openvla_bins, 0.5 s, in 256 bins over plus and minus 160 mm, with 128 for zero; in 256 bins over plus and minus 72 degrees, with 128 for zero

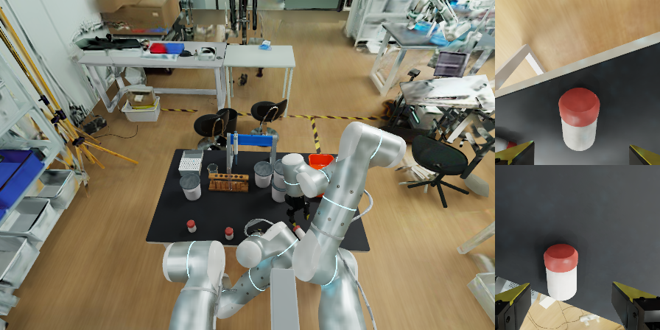R 274 293 1324, 19 86 47, 86 -38 34, 73. L 100 353 1284, 26 8 96, -91 -31 27, 73. Camera 1269, 0 -67 -75

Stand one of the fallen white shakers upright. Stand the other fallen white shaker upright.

131 168 144 128 128 127 218 135 140 160 128 128 128 218
